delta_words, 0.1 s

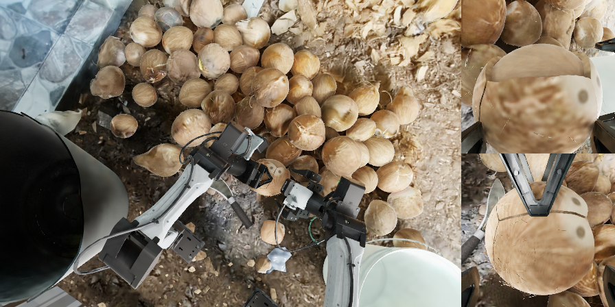R 159 835 36, -60 65 46, 43 -22 87, 98. L 81 841 77, 68 72 -14, 60 -65 -47, 81. Camera 1099, 0 99 16, 100 0 0

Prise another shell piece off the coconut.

R left 8 down 13 away 11 tipnear 2 ccw 1 tipleft 1 open 1 L right 0 close 42
